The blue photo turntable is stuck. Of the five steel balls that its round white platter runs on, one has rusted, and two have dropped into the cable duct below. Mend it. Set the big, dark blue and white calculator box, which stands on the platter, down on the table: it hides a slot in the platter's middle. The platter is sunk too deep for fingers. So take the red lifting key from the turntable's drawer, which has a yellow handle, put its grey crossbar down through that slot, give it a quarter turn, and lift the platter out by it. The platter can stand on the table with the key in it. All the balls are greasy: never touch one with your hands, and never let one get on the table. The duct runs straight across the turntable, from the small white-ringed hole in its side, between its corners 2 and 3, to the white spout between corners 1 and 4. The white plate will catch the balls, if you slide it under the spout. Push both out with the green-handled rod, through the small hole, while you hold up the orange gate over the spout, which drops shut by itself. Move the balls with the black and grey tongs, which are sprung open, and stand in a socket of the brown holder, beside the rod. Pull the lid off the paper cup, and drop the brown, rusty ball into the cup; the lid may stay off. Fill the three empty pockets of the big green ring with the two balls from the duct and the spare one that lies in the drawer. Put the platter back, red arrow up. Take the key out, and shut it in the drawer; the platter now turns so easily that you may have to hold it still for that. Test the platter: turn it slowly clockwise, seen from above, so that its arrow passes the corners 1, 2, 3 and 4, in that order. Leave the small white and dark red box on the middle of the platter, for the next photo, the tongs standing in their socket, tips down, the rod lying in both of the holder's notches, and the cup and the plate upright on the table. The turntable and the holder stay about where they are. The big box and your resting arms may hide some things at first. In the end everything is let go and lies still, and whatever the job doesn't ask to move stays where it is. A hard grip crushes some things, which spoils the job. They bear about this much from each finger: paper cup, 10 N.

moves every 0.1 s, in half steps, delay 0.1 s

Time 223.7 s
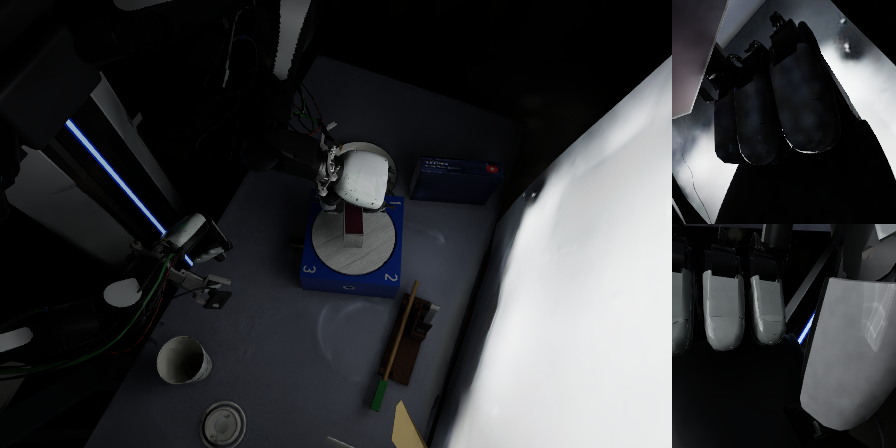C566 R447701319498600491495491401035 L510690345496591459600501494029

L504516487501502498490
L505518491
L502518492
L502514492500502500490
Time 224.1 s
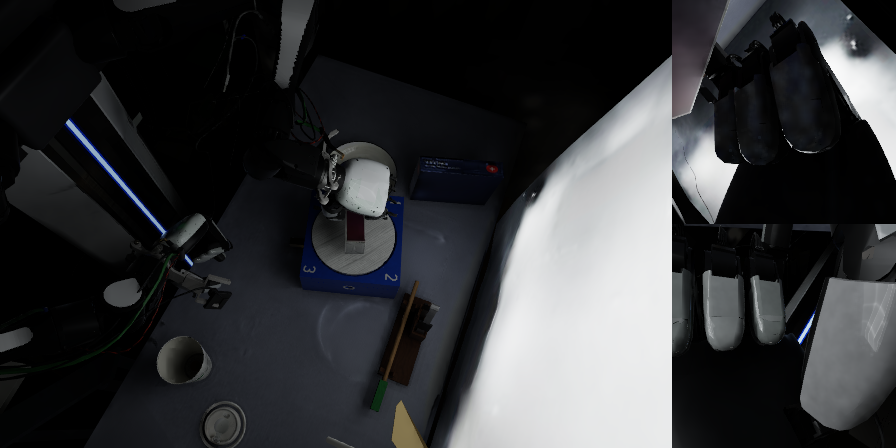C566 R447701319498600491495491401035 L511692343497591460600501494029

L503512490
L505512491
L504510493499502497490
L502506494
